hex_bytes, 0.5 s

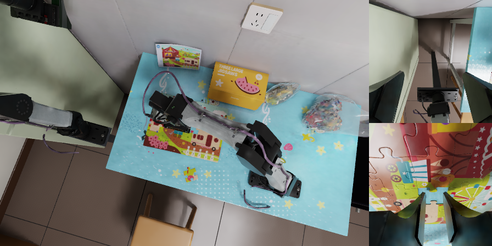R 11 811 141, -3 100 1, 24 0 97, 26. L -385 529 405, 14 88 46, 97 -2 -25, 87. Camera 832, 0 98 18, 100 0 0

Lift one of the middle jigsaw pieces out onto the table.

7E97FF8438087E37F9B4B800800800800800800000
